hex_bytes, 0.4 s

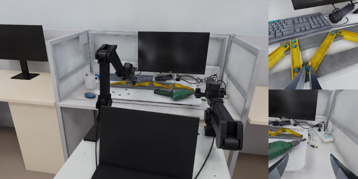R 459 482 1133, 21 11 97, 98 -11 -19, 88. L 2 546 1431, 34 55 76, 91 0 -41, 9. Camera 593, 0 39 92, 100 -1 0

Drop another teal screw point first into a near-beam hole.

8008008008008008000007A37FF83E800800800FFF
